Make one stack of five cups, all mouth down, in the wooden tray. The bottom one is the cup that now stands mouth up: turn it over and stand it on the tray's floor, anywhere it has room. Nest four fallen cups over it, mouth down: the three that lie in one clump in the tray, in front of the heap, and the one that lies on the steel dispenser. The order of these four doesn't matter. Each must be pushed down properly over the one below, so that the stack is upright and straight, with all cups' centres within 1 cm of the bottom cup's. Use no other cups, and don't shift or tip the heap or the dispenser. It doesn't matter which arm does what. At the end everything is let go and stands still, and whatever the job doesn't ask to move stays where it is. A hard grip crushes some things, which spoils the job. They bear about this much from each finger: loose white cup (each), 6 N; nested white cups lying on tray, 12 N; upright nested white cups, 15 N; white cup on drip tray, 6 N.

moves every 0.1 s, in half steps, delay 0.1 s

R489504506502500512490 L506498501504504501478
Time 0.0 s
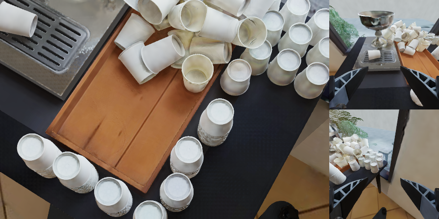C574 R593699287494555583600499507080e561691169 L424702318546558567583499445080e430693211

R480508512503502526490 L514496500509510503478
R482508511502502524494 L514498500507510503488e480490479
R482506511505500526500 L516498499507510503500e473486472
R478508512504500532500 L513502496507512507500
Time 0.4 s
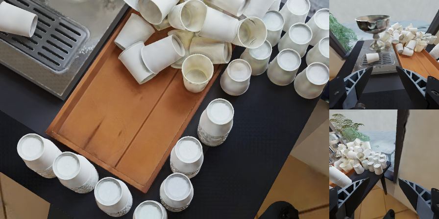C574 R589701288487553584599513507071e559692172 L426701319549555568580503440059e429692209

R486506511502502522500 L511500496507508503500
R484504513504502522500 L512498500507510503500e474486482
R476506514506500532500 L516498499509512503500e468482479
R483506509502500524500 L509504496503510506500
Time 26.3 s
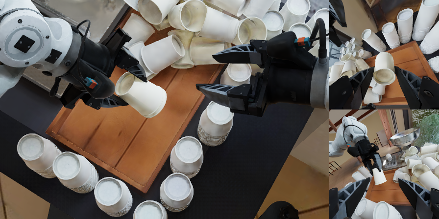C574 R520692316410538523538538585069e611652232 L490707314554583490433536436047e403658259

R528504495508500486500 L508520488515516528500e513482530
R528506495508500486500 L508520488515516528500e512476530
R528506495506498487500 L502520489517514529500
R524504498506498487500 L504518489515512526500
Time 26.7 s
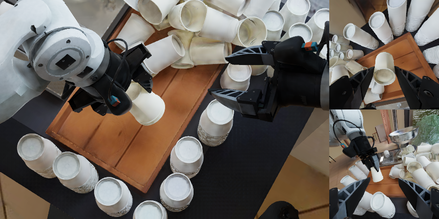C574 R525693315414545524540529587069e613649229 L490712312535594495420527447047e406656265

R516502497505500491500 L510512486509510517500
R516502497503500493500 L506512491509510515500e510480521
R518504497503500491500 L505514491509510517500e509474525
R516504497503500491500 L503512491511508518500
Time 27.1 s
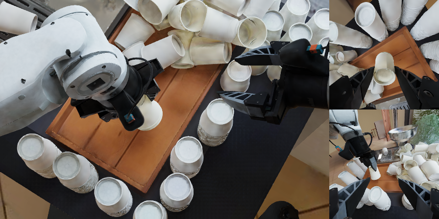C574 R528694315417550525541524588069e614647228 L490715310521598501413519454047e409655268

R512502498503500493500 L505508493508506513500
R512502498 L508508490506508509500
R512502498503500495500 L505508495506506511500e509476519
R510504498503500495500 L506508491506506511500e510470523
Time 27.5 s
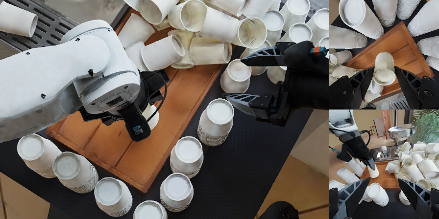C574 R531694314419553526542521588069e615646227 L490717309512599506410513459047e411653271

R508502499501500496500 L503506495508506511500
R510502498501500496500 L505506495508506509500
R508500499 L505506493505504507500
R508502499501498496500e501506494 L505506493503504508500e511474518
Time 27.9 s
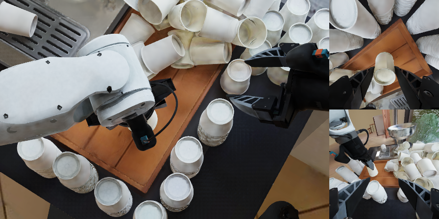C574 R532695314421555527543518589069e615646226 L490719308505599510408508462047e413649274

R508502497 L505508493503504508500e512468522
R503504495 L504504499505506507500
R506504497500500498500 L506506497505506507500
R508502499 L505506495505504507500
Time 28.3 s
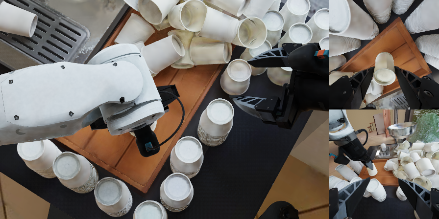C574 R533695314422556527542517589069e615646226 L490720307500599513407505464047e415645277

R508502497502500498500 L505508493505504507500e518474519
R506502497 L505506493505504507500e520468521
R506500499502500498500 L502502498506504509500
R504502499 L504502497503504504500
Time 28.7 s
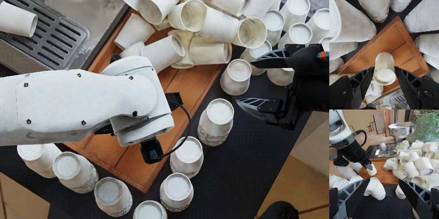C574 R535695313422557527542515589069e616646225 L491722306495599516406501466047e418642279

L504502497
hold
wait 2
L502506500
L502510500
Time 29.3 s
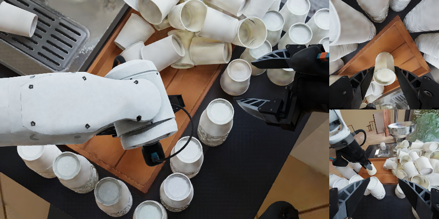C574 R535695313423557527543515589069e616646225 L491722306494598517405500467047e419642280

L502512498500500502500
L504510497e514478512
L504510497e515474514
L501504504
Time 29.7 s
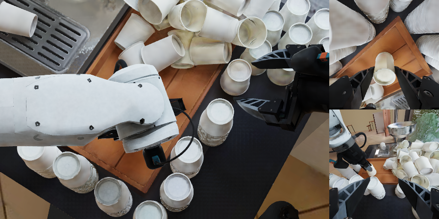C574 R535695313423557527543515589069e616646225 L491724305494598517405500467047e420641281

L502506502
L504508499
L502510500e512484508
L502512498e512480510
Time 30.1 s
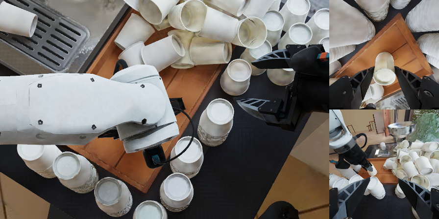C574 R535695313423557527543515589069e616646225 L491726305494598517406500467047e421639282

L501506504
L502506502
L504508501
L502508500
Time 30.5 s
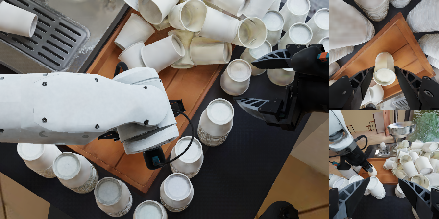C574 R535695313423557527543515589069e616646225 L491727305494598518405500467047e422637283

L502506500
L502504500e507490505
Le507490505
hold
